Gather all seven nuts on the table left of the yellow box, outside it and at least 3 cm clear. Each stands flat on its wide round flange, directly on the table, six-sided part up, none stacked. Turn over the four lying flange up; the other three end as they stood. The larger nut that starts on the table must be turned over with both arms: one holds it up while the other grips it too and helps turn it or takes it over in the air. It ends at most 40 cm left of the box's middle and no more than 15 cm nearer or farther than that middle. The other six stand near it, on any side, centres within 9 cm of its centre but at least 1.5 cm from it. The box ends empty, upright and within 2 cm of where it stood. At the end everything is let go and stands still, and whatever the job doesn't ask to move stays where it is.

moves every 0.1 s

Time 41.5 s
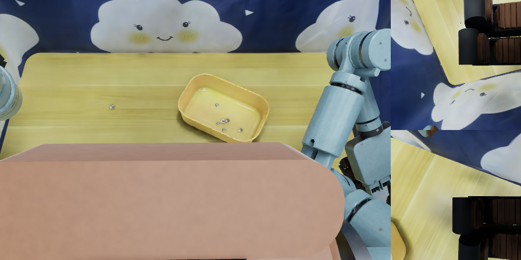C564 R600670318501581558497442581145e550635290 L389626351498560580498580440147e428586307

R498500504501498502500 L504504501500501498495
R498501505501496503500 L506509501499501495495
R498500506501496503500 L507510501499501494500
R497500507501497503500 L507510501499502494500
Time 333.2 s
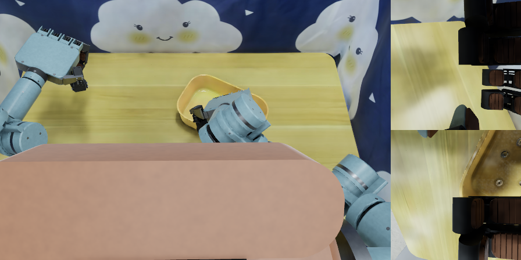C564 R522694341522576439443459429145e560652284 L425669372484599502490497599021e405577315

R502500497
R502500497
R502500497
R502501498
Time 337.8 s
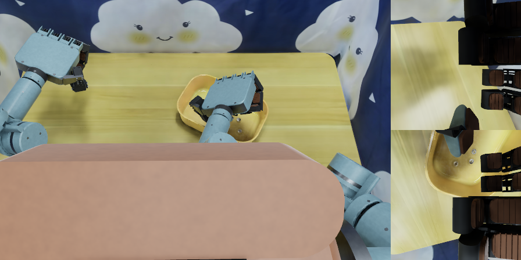C564 R526684354537590477438505421022e561654283 L425669372484599502490497599021e405577315

R506505511505499498500
R506505511505500498500
R506506511505500497500e500505492
R506505510505499498500e499506490
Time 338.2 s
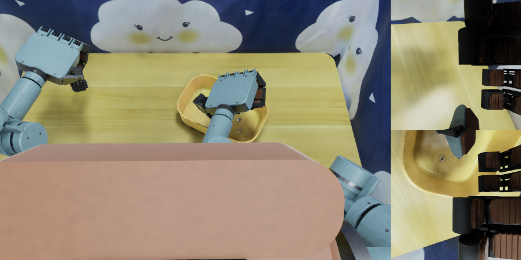C564 R528685359540590484439513422019e562655282 L425669372484599502490497599021e405577315

R505510506504500499500
R503512506503500498500
R503512505503500498500
R503511505503500499500e495502490
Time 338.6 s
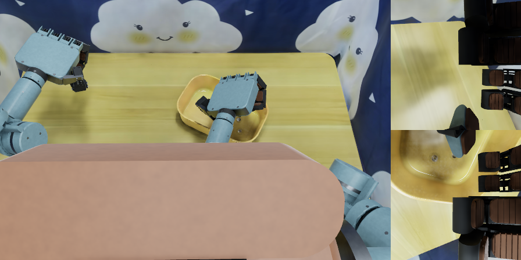C564 R530691362541591490439519423019e561656280 L425669372484599502490497599021e405577315

R503511505503500498500e493502489
R503512504
R501507503501500499500
R501507501
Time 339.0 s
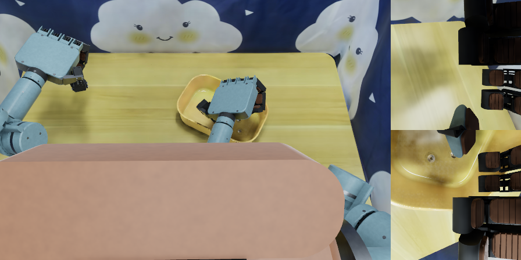C564 R531695363542590492439521424019e559656278 L425669372484599502490497599021e405577315

R500509500e494501491
R500508500e493500490
R500508498
R500507499
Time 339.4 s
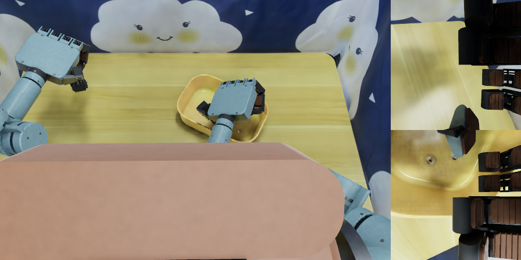C564 R531698364542590492439522424019e557656276 L425669372484599502490497599021e405577315

R500506500
R500505500
R500505500
R500505500
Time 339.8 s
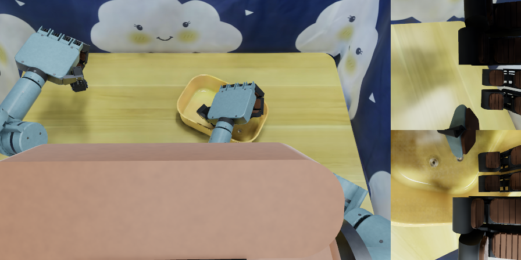C564 R531701363543590492439522424020e556656275 L425669372484599502490497599021e405577315

R500504500e495499494
R500503500e495499494
R500503500
R500503500
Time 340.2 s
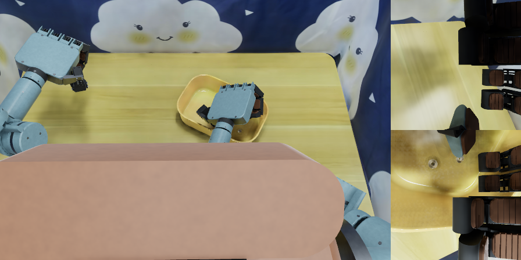C564 R531703364543590492439522424020e554655274 L425669372484599502490497599021e405577315

R500502500
R500502500
R500502500
R500502500
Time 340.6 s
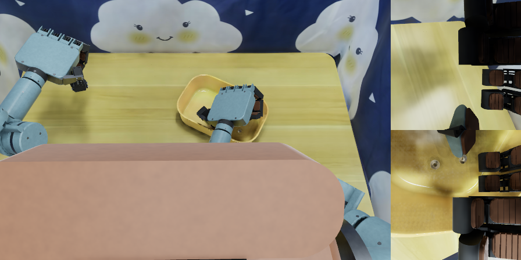C564 R531704363543590492439522424020e554655274 L425669372484599502490497599021e405577315

R499502500
R499502500
R500502500
R500502500
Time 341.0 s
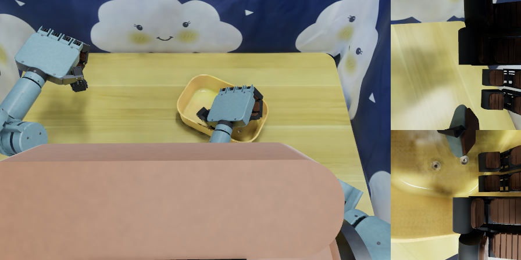C564 R531705363543590492439522424020e553654274 L425669372484599502490497599021e405577315

hold
R500501500
R500502500
hold
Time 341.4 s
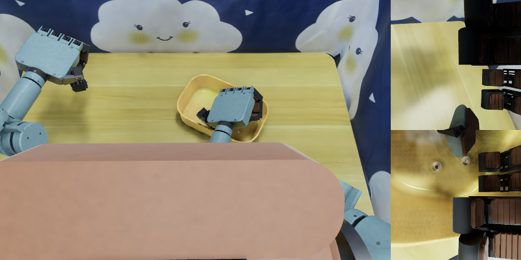C564 R531706363543590492439522424020e552654274 L425669372484599502490497599021e405577315

hold
hold
hold
R501500500
R501501500
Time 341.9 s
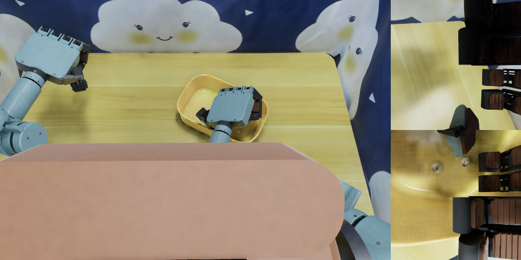C564 R531706363542590492439522424020e552654274 L425669372484599502490497599021e405577315

R501501499
R503500499
R503501499
R503501499
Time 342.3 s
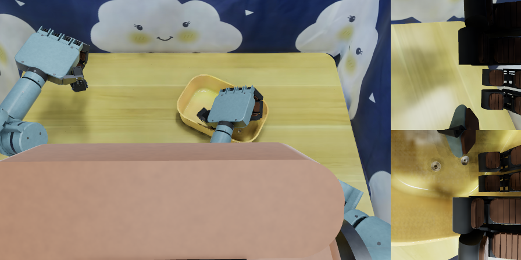C564 R531706363542590493440522423020e553655274 L425669372484599502490497599021e405577315

R503501500
R503501500501499500500
R503500499
R503501499e500502495
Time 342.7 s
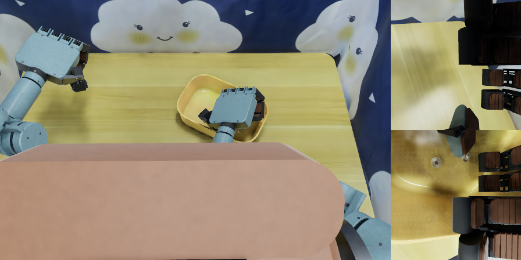C564 R532706363542590494440523423020e555656273 L425669372484599502490497599021e405577315

R503501500e499501495
R504502498
R503501499
R503501500
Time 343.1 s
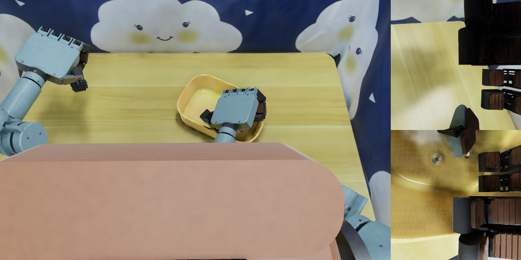C564 R533706363542590494440523423020e555657272 L425669372484599502490497599021e405577315

hold
R501501499
R501502500
R501502500
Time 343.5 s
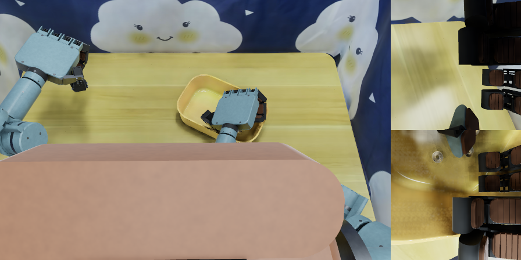C564 R534707363542590494440523423020e556657272 L425669372484599502490497599021e405577315

R501501500
R501502500
R501502500
R500500500
